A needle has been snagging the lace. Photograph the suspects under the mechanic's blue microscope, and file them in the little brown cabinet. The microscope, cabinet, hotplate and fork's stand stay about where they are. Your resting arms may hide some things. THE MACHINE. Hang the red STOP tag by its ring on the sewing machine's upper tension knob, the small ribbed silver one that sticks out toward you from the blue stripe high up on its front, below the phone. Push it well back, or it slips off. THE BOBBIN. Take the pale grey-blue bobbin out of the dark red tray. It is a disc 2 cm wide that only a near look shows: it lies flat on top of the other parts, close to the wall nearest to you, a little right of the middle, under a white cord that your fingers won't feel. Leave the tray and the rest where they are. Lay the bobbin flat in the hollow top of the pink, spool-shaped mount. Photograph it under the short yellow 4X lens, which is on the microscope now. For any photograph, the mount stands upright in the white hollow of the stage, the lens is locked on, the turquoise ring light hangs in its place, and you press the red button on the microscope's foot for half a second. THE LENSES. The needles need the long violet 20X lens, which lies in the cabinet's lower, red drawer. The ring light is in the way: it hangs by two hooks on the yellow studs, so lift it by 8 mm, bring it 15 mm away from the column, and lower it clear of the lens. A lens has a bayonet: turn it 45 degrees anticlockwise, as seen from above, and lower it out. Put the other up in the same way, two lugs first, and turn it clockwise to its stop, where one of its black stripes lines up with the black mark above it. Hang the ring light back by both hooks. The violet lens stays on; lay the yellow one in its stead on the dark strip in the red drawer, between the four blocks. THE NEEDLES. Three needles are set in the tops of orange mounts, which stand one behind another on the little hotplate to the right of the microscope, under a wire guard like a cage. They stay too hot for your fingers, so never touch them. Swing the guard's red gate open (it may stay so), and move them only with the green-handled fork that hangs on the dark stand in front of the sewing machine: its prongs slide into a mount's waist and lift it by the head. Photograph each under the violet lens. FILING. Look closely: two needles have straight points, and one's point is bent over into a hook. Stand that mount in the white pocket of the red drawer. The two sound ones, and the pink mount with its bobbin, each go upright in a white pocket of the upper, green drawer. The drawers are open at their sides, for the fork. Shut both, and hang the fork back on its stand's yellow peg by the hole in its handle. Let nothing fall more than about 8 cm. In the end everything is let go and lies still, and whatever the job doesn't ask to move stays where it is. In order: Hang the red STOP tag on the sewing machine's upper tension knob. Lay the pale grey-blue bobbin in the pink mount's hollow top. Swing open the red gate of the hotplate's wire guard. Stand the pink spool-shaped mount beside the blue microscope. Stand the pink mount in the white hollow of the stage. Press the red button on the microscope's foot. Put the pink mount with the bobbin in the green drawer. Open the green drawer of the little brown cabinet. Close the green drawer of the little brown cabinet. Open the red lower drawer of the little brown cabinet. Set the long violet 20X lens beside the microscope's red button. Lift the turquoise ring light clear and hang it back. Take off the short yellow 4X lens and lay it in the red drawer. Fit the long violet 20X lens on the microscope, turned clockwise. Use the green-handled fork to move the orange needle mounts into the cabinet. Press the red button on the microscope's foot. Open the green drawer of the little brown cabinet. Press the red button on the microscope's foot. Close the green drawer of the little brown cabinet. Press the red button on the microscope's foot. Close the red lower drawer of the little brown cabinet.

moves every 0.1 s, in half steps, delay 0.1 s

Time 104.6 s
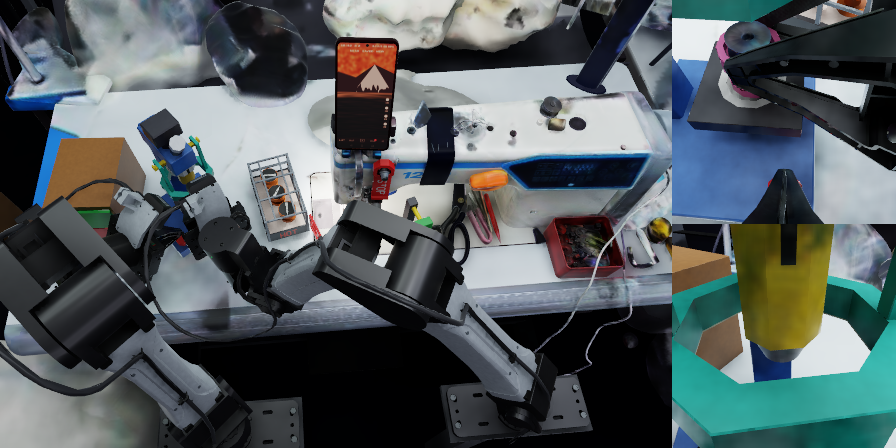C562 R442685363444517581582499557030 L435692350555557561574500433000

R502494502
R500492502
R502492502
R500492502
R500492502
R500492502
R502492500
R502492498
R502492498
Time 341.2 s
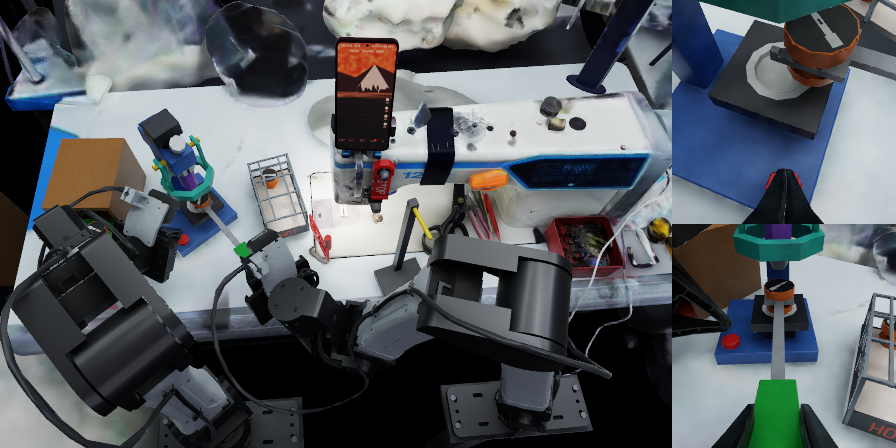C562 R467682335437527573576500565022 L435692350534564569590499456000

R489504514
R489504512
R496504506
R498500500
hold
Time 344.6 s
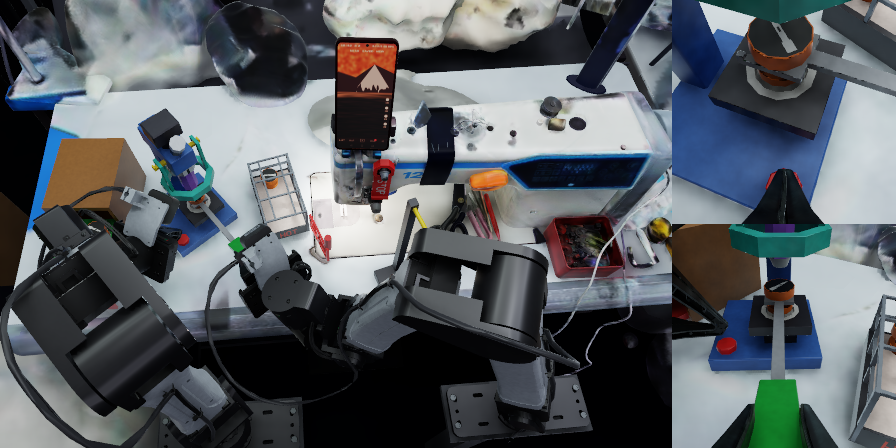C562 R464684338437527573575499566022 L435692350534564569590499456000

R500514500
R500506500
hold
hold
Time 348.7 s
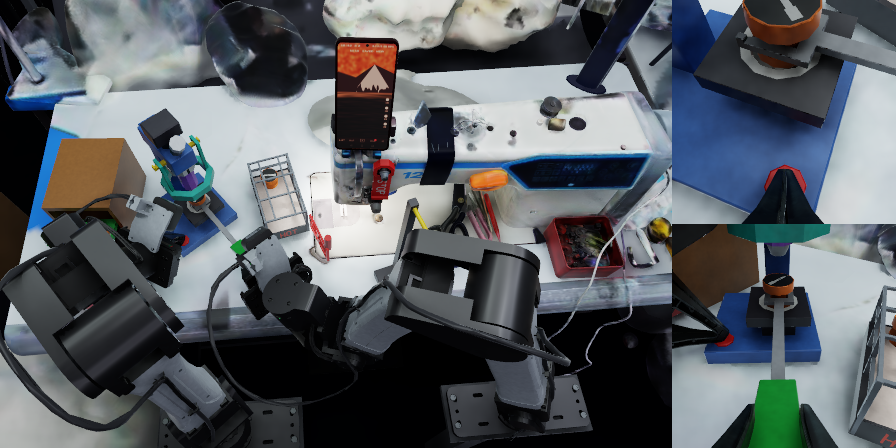C562 R465686338438528573575498566022 L437698348536565567589496456000

R498474502 L519412431492504492500
R496484502 L502386426502504498500
R498492502 L455366432508494506500
R496492500 L425358438510488510500
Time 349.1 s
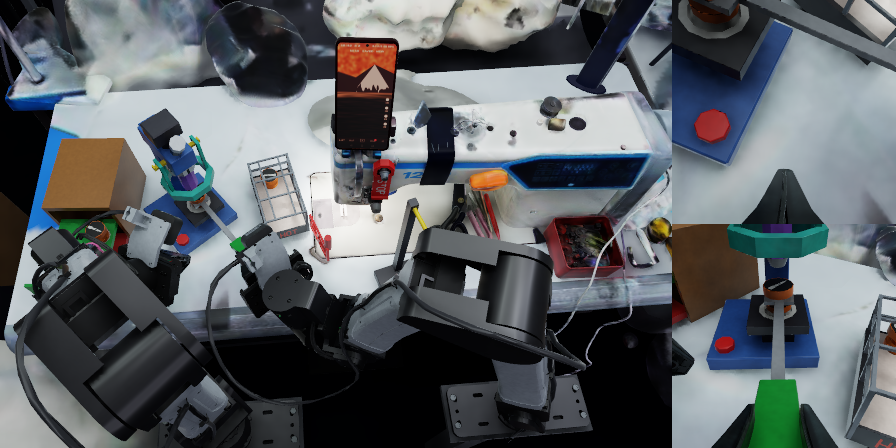C562 R465684338437528573576498566022 L439690336540569560589485458000

R496490502 L390362447509478514500
R496490502 L374370452505474518500
R496490502 L360392447503468524500
R496490500 L353412443499462526500
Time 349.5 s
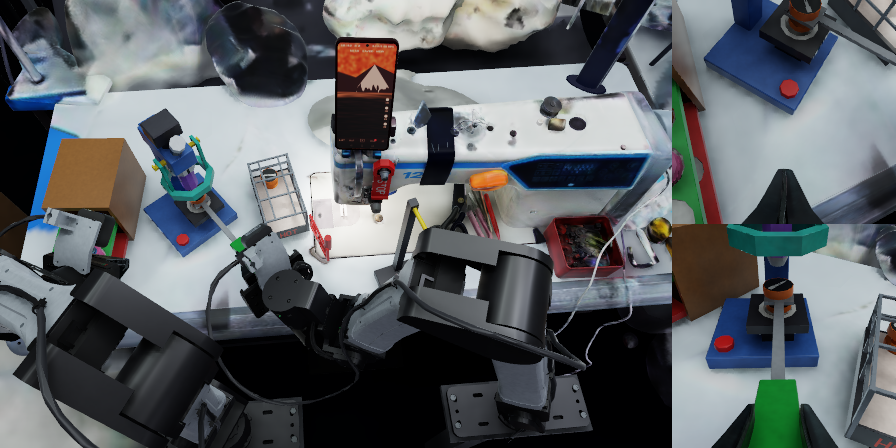C562 R465684338438528573575498566022 L418670326525571566596490475000

R496490502 L375452436499460524500
R496490502 L395478437499460524500
R496492502 L432492451499468520500
R496492500 L454496466501476516500
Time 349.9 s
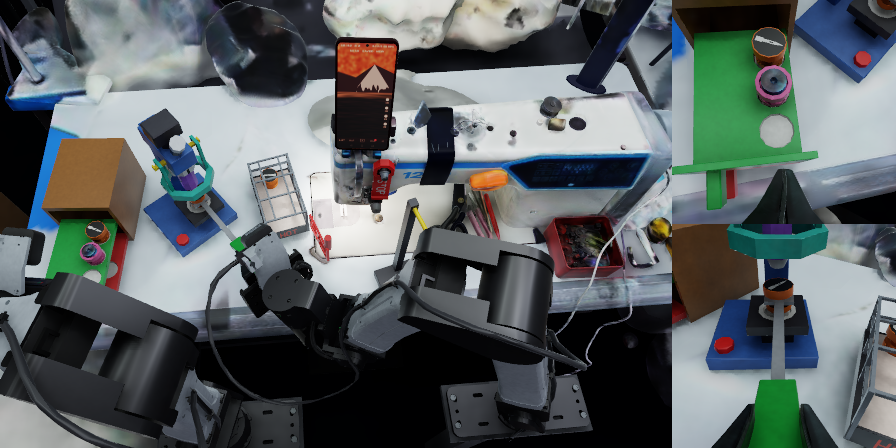C562 R465684338437527573576498565022 L403670315508575566600493496000

R498496500 L467488484503486516500
L470474497507492518500
L470466503507494520500
L470466505507496520500
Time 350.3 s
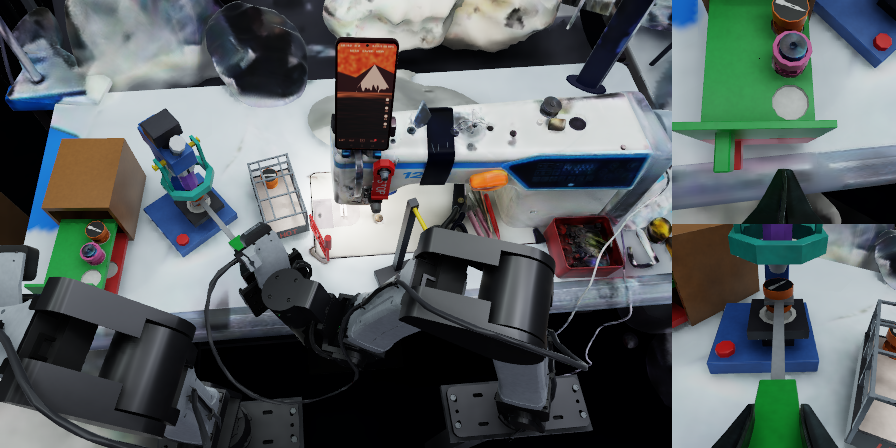C562 R465683338437527573576498565022 L403672313506576564600492500000

L472466503507496518500
L474466505509496518500
L476466505509496518500
L480468505507498514500
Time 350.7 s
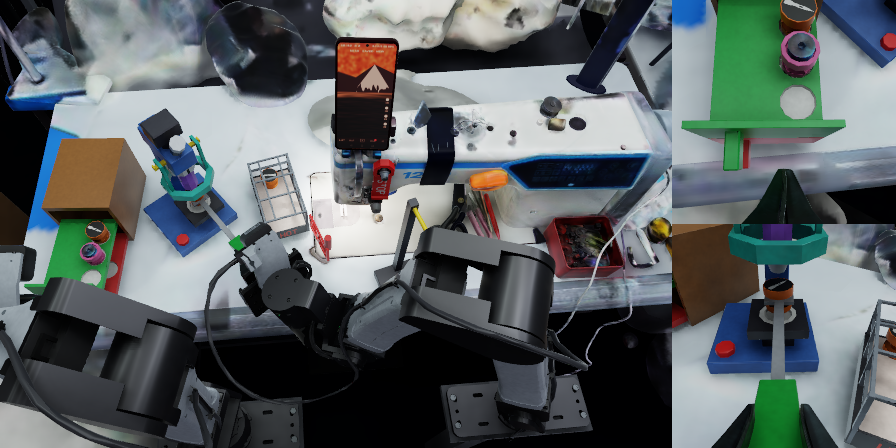C562 R465683338437527573576498565022 L401672313503576565600495501000

L488476505508500508500
L492484506506500504500
L498492504
L500496504
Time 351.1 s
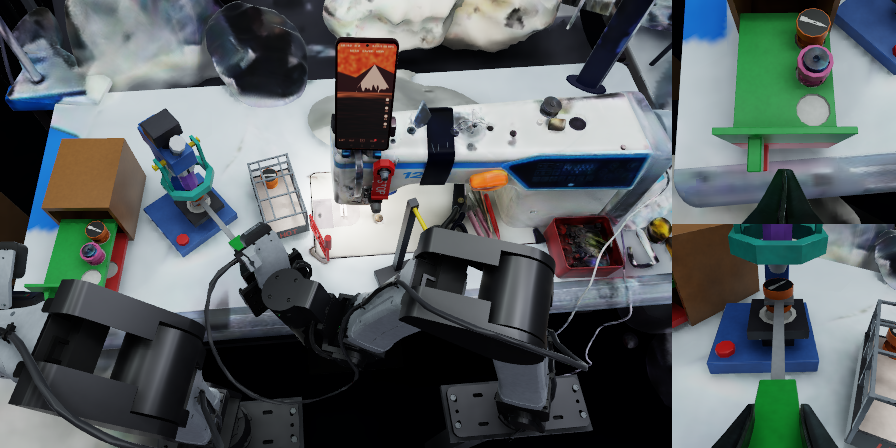C562 R465683338437527573576498565022 L399668313499575567600500502000

hold
hold
hold
R500498496
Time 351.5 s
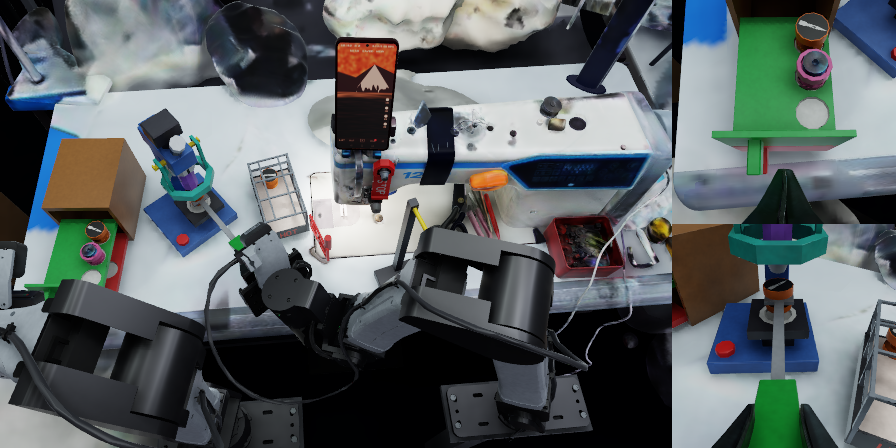C562 R465683338437527573576498565022 L399668313499574567600500502000

R502498492
R502498494
R500498494
R500500494
R500500494
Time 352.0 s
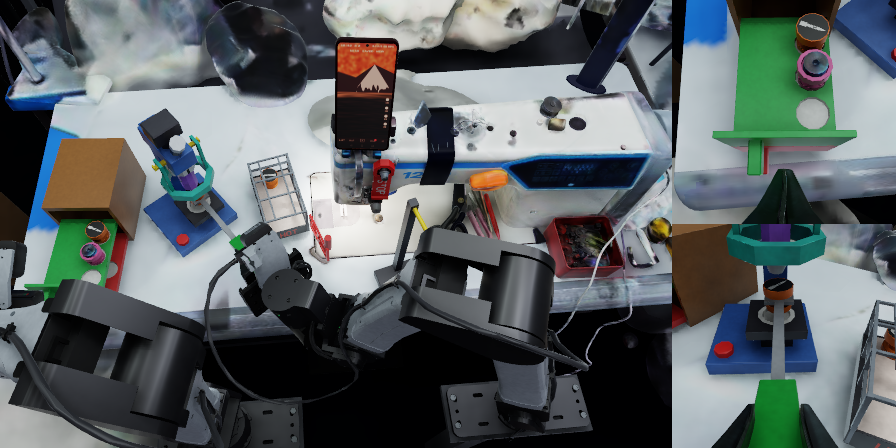C562 R465683338438527574576498565022 L399668313499574567600500502000

R500500494
R500500494
R502500496
hold
R504504500
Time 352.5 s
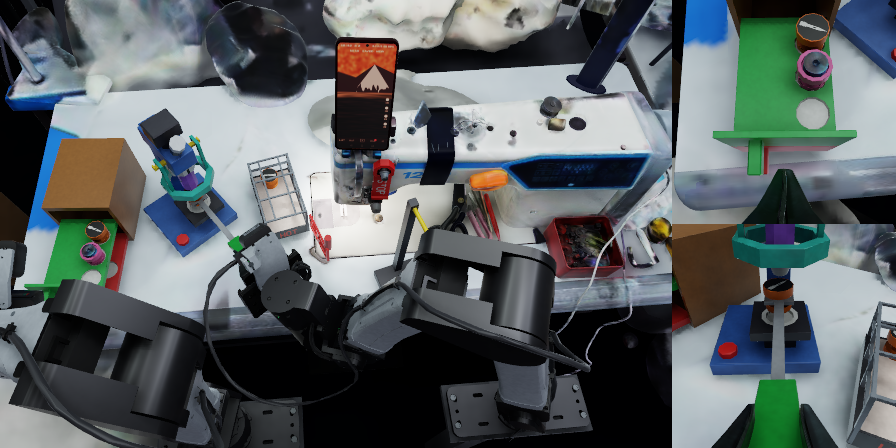C562 R465682337437526573576498565022 L399668313499574567600500502000

R504504500
R504506498
R504506500
R502504500
hold
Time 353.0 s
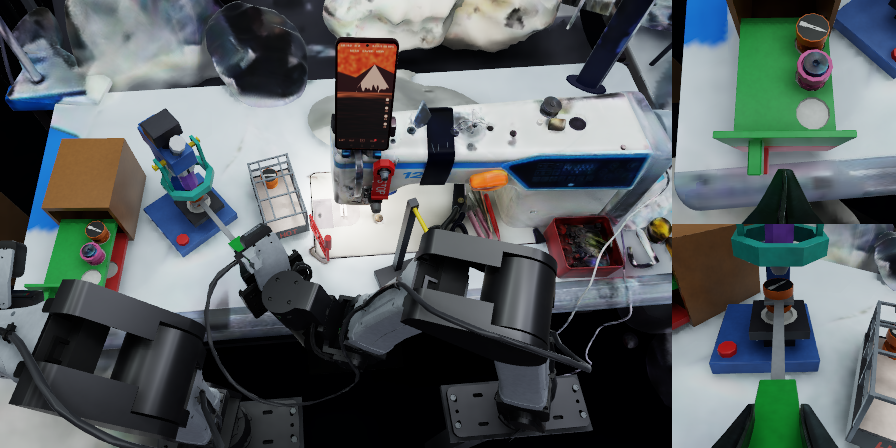C562 R465683337437527573576498565022 L399668313499574567600500502000

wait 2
R502500498
R504500494
R504500496
R502498496
hold
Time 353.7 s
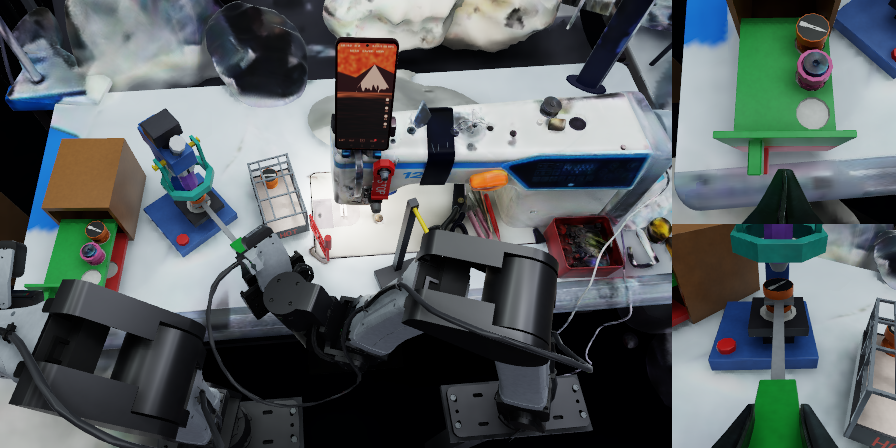C562 R466683337437527573576498565022 L399668313499574567600500502000

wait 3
R506498492
R515496489498502500490
R521492477500498502490
R524488469500496504490
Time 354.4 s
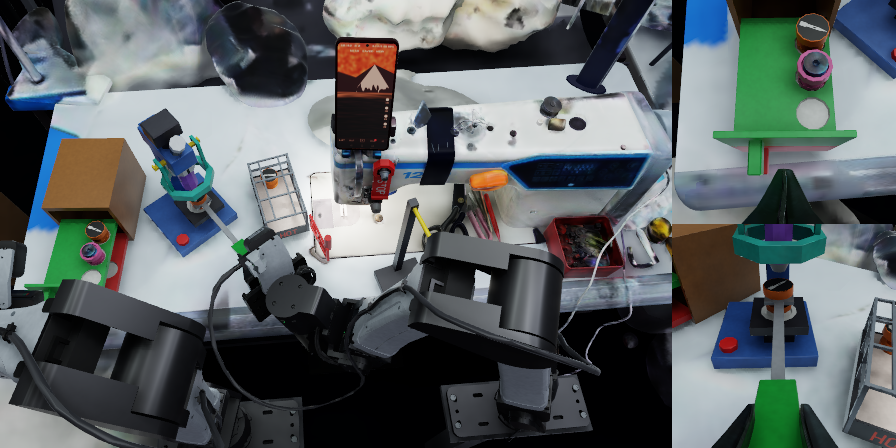C562 R467681335437526573576499566022 L399668313499574567600500502000

R530490465500492500490
R532490467500490500490
R542496468500484496490
R546506462498478492490
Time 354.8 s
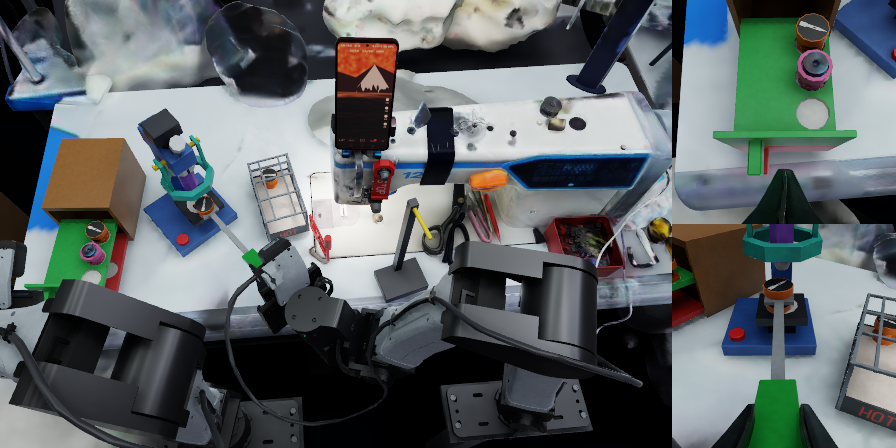C562 R473680330435526571573499568021 L399668313499574567600500502000

R528498453498460492490
R506484450498446492490
R478478455498432492490
R464486460499424488490
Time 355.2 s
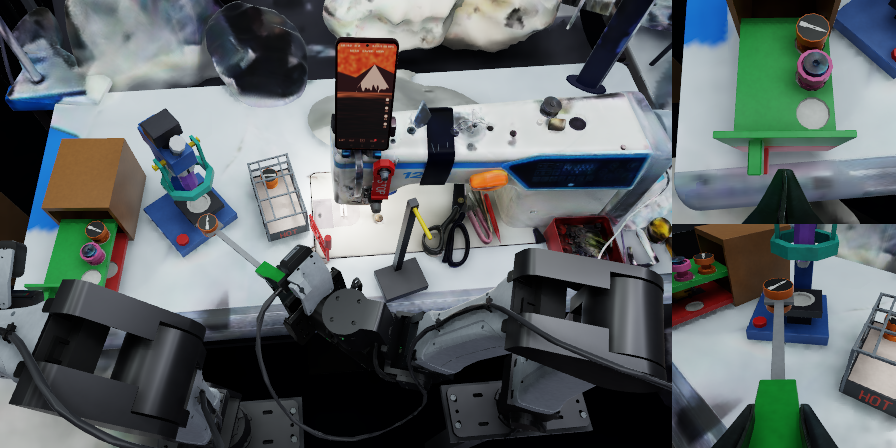C562 R478676324424526559561500579022 L399668313499574567600500502000

R445492471499420488490
R429482479500416490490
R410474496502424496490
R402486505502432496490
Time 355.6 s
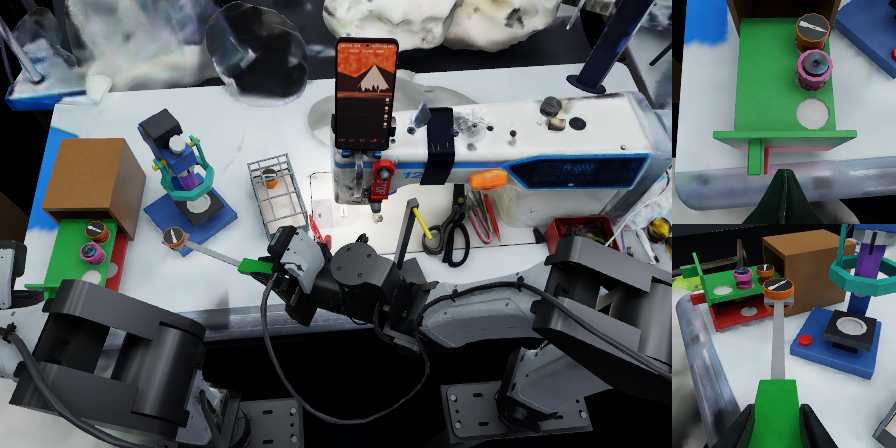C562 R469668327408525530531499595022 L399668313499574567600500502000

R403508511500444492490
R409516518498454490490
R415514516500464494490
R417510512502470498490
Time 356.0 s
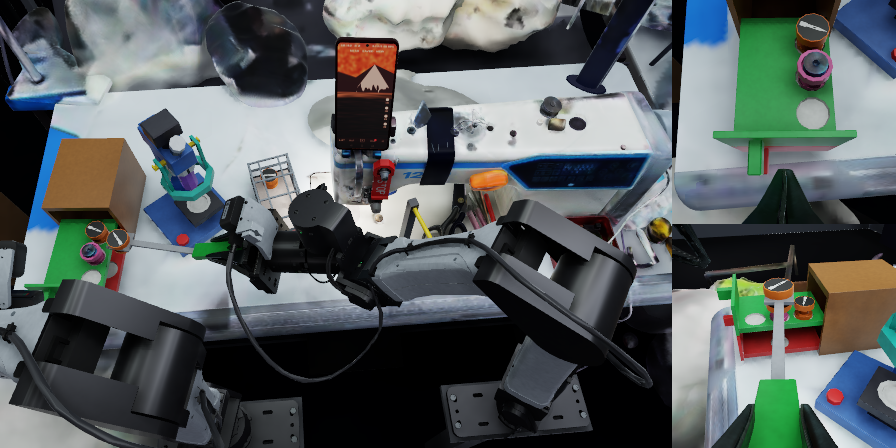C562 R455666331404525512512498599022 L399668313499574567600500502000

R428528499500476496490
R432542491498480494490
R451544484498484494490
R463538476496488494490
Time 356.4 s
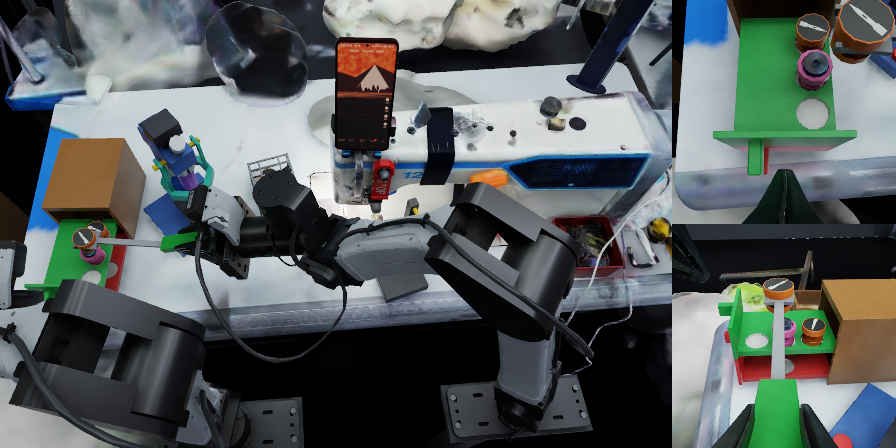C562 R444667333403524504504498600022 L399668313499574567600500502000

R481526481498490496490
R486516491498492496490
R490516500500494498490
R490516500500494496490
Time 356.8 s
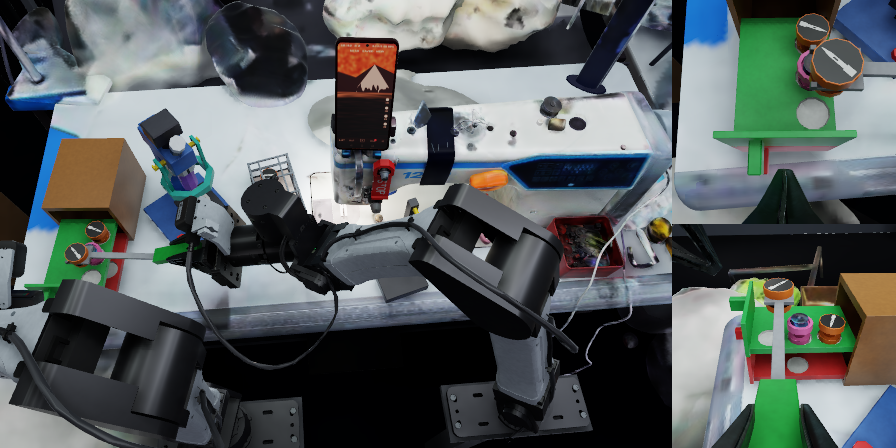C562 R442669330403525502501498600022 L399668313499574567600500502000

R490518500498494496490
R490518500498494496490
R494516498
R498514498
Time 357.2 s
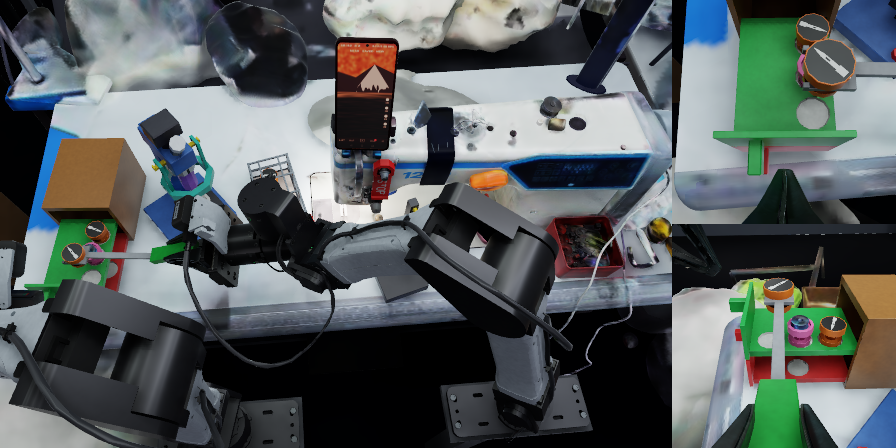C562 R441670330403526500500498600022 L399668313499574567600500502000

R500508498
hold
hold
hold
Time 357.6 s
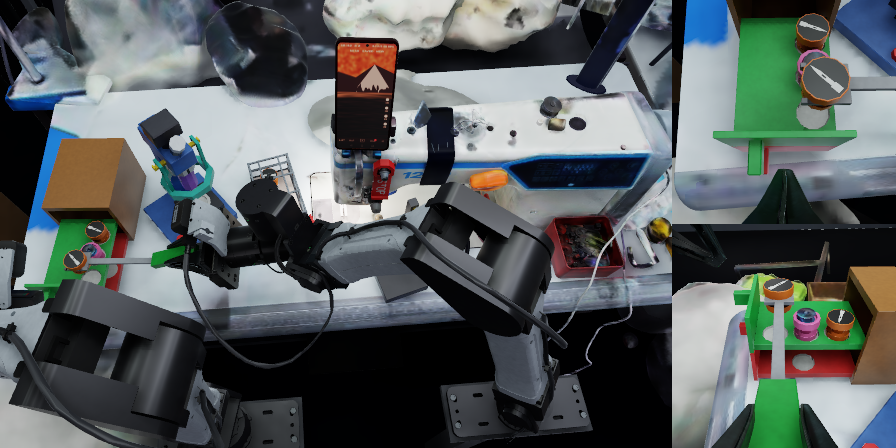C562 R440671330404527499498499600022 L399668313499574567600500502000

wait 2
R500506496
R500512492
R502512494
R502510494
R502506494
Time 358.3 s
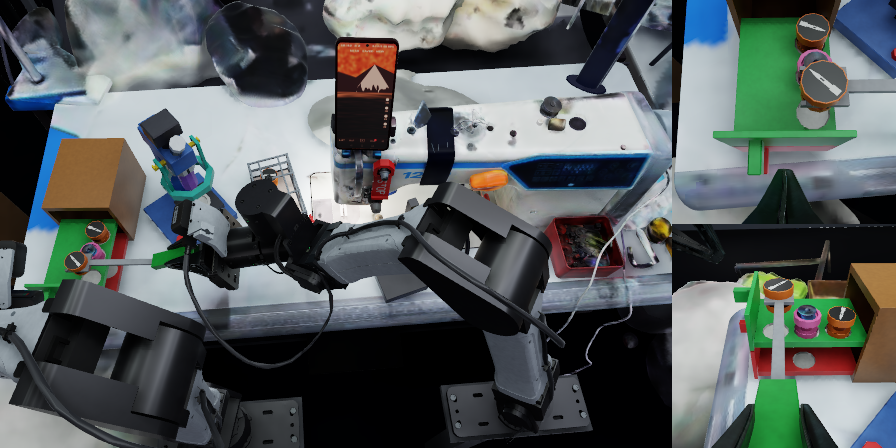C562 R440672330404528498498499600022 L399668313499574567600500502000

R502504494
R502512494502502504490
R500518496504502508490
R502536496502502504490
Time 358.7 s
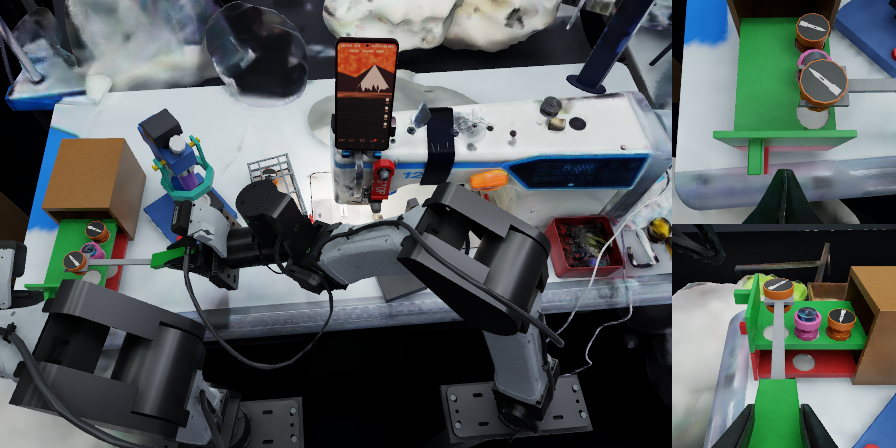C562 R440673329403526498498498600022 L399668313499574567600500502000

R504546496500502498490
R504532498
R504514498
R504502498
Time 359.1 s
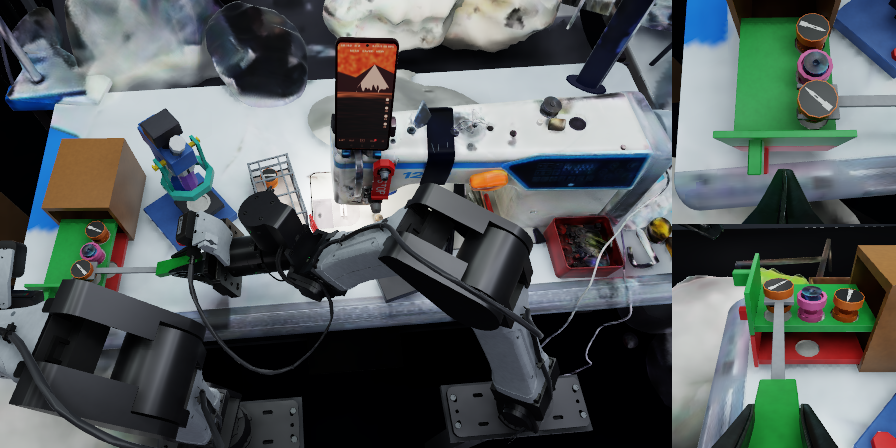C562 R440679329404527498498499600022 L399668313499574567600500502000

R504502498
R504502498
R504504498
R504504498
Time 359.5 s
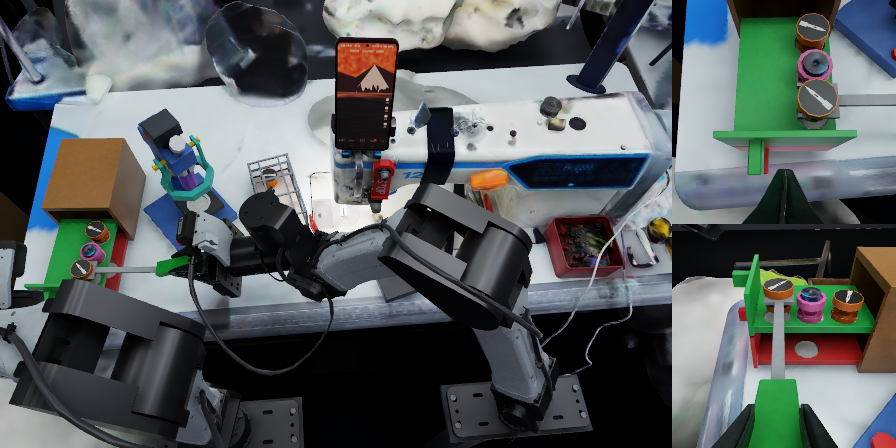C562 R440679329404527499498499600022 L399668313499574567600500502000

hold
hold
hold
hold
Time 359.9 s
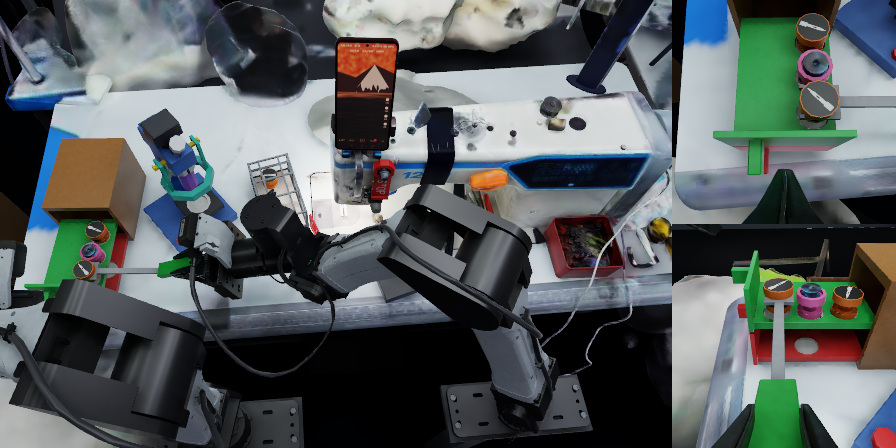C562 R441679329404527499499498600022 L399668313499574567600500502000

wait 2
R500504498
R500508496
R500508498
R498508498
R498508500
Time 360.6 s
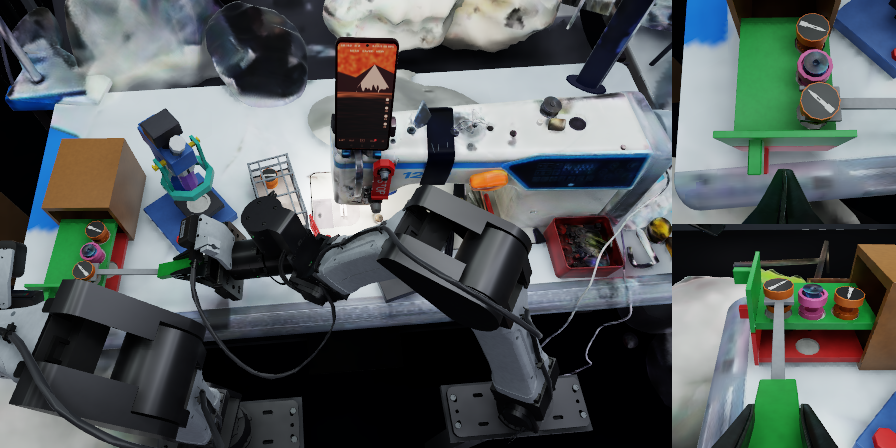C562 R441679329404526499499498600022 L399668313499574567600500502000

R498508500
R500510500
R500510502
R500510502
R500506500
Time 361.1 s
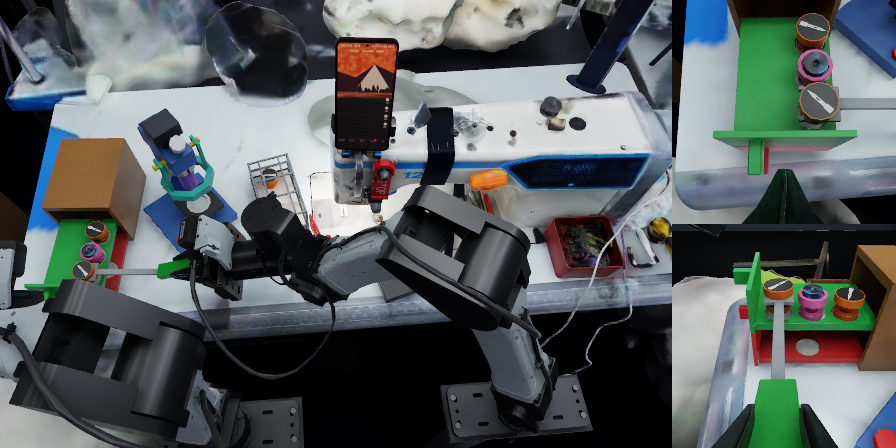C562 R441680329404527499499498600022 L399668313499574567600500502000

hold
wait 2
R500506502
R500514502498500502490
R500514502
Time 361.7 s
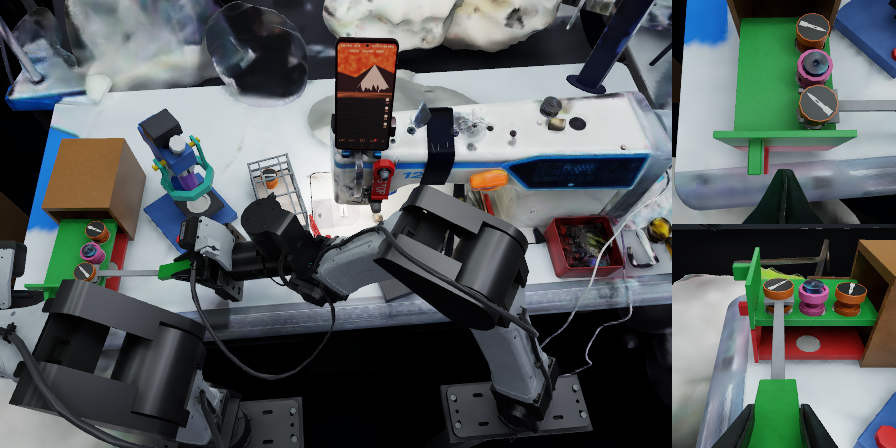C562 R441680329404527499499498600022 L399668313499574567600500502000

R500510500
hold
hold
hold
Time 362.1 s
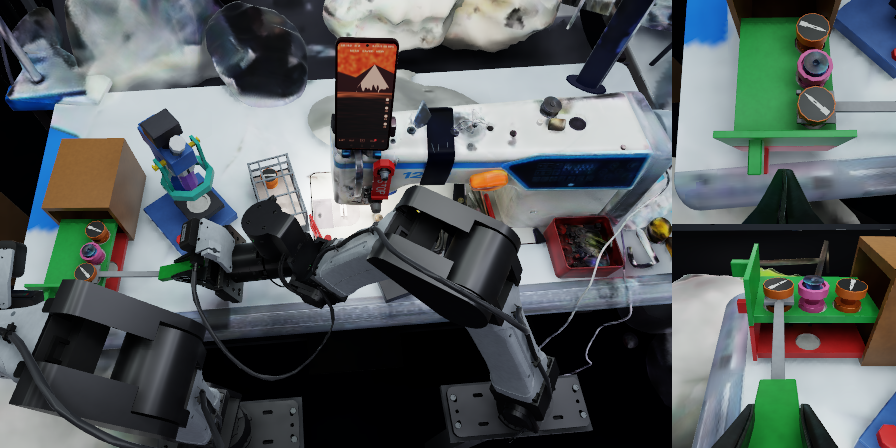C562 R440682329403526499499498600022 L399668313499574567600500502000

hold
hold
R500504500
R500504500
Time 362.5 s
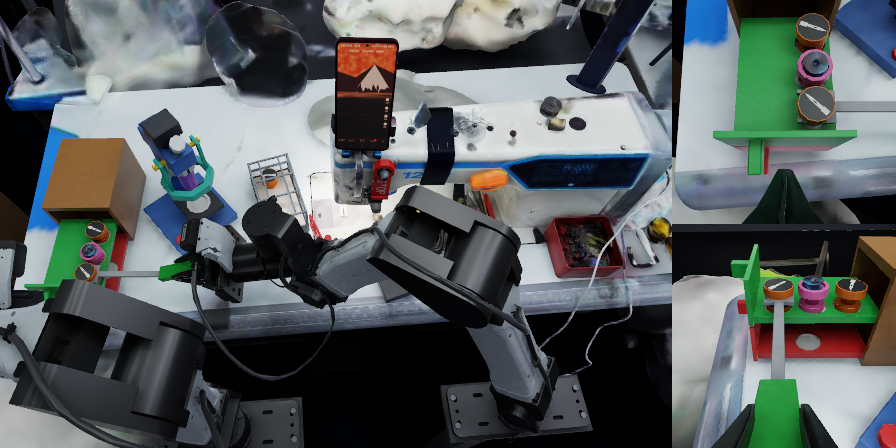C562 R440682329403526499499498600022 L399668313499574567600500502000

R500504500
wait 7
R502500500
R506498500
R506498500
R504498500
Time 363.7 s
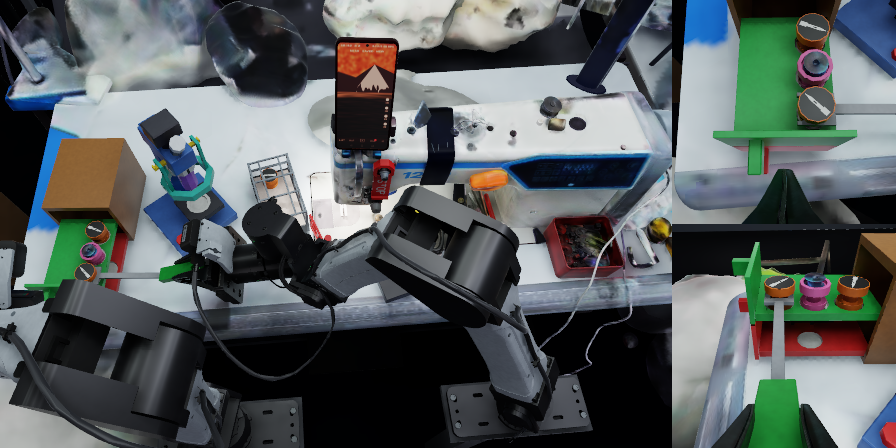C562 R441683328404526499498499600022 L399668313499574567600500502000

R502494500
R502494500
R502494500
R502494500
R502494500
R502494500
R500494500
R500494500
R500494500
R500494502
R500494500
R504494500
R506494502
R506496502
R504496500
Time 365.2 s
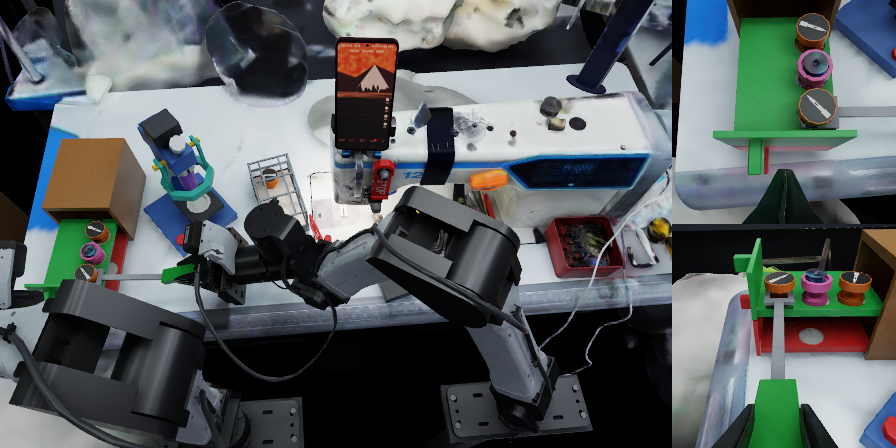C562 R441683328404527499498499600022 L399668313499574567600500502000

R502494502
R502494502
R502496500
R502494500
R500494500
R500496500
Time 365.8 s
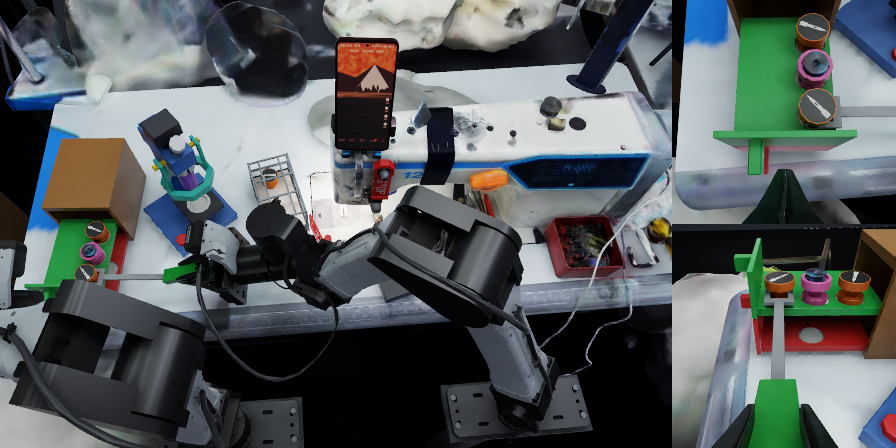C562 R442683328404526498498499600022 L399668313499574567600500502000

hold
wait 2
R504500502
R506500502
R506500502
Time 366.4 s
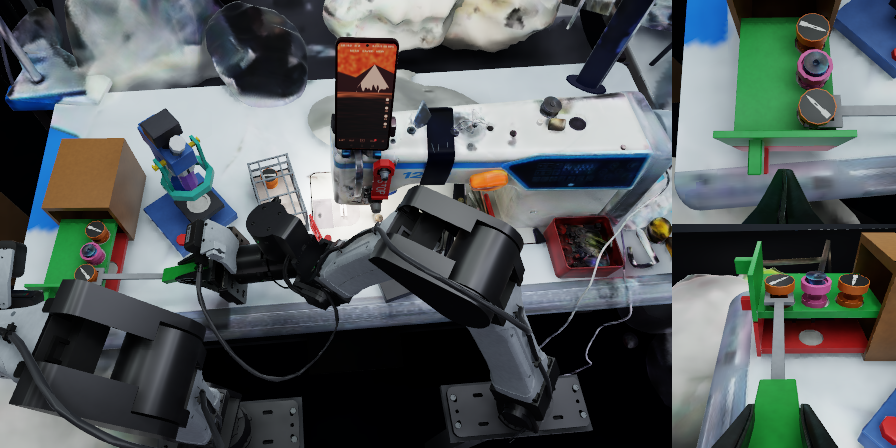C562 R442682328403526498498499600022 L399668313499574567600500502000

R504502500
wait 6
R502500502
R506498502
R506498502
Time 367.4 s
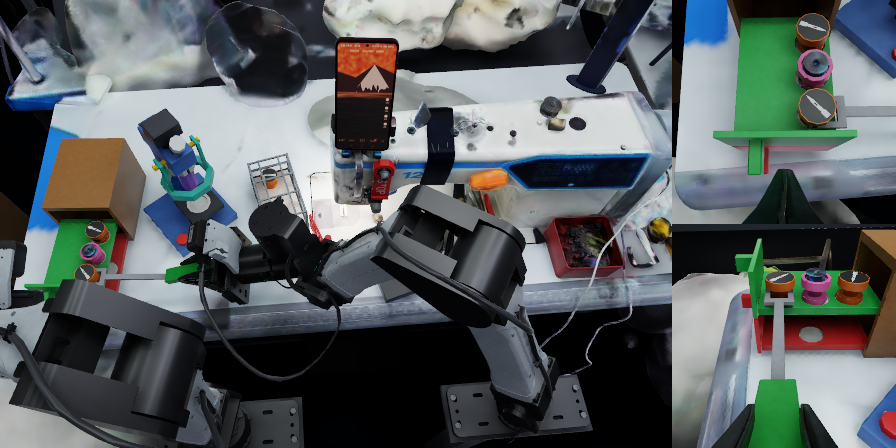C562 R443683328404527498498499600022 L399668313499574567600500502000

R504496502
R500496502
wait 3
R502498502
R506498502
R506498502
